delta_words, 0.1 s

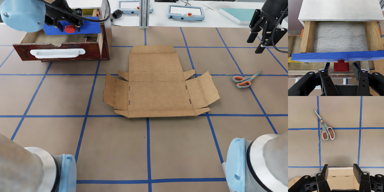R 391 335 523, 0 100 0, 4 0 -100, 60. L -270 337 617, -3 86 51, 100 0 7, 58. Camera 577, 2 76 65, 100 -2 0

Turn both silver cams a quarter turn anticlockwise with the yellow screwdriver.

R right 0 tipaway 0 open 1 L up 3 near 1 open 1
